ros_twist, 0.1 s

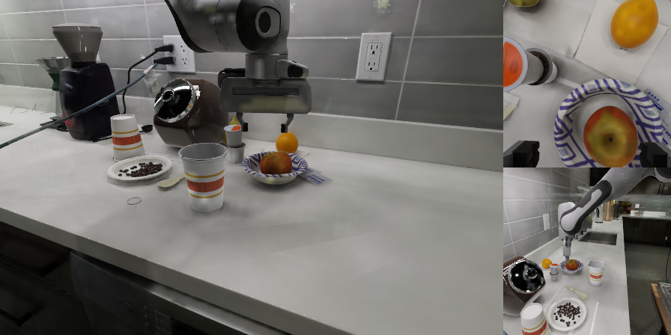R 638 -111 117, 0 1 -100, 36 -93 -1, 76. Camera 52 -349 296, 83 38 -41, 42 -91 0

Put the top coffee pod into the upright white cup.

twist: {linear: {x: 0.047, y: 0.146, z: 0.029}, angular: {x: 0.00, y: 0.00, z: 0.09}}
gripper: {position: 0.078}
